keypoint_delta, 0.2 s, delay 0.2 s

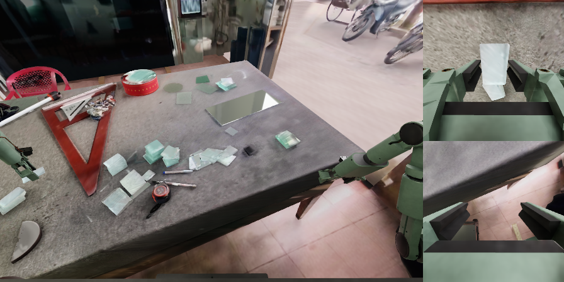R 458 596 391, 0 97 26, 100 0 -1, 75. L -711 597 430, -1 100 0, 70 0 -72, 43. Base. Camera 679, 0 70 71, 100 0 0

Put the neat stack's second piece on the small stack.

R500500500500499500500500501 L483504485502500508501500494 B500500499
